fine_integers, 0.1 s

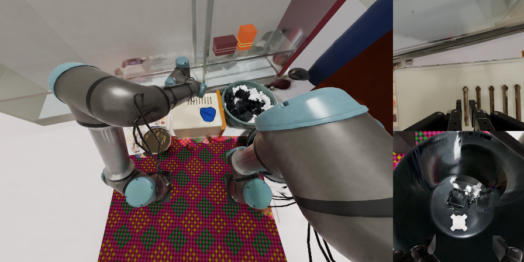R 227 -571 94, -1 0 -100, 100 -8 -1, 87. L 637 93 24, -2 -2 -100, 1 -100 2, 15. Camera 67 9 747, 38 1 -93, 2 -100 -1
22725,-57096,9398,-23114,-21258,113,8736,63749,9293,2407,31229,127,-246,1510

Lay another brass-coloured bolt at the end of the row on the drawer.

22727,-57118,9409,-23117,-21257,115,8753,62507,10473,7889,31306,-2551,7,2239
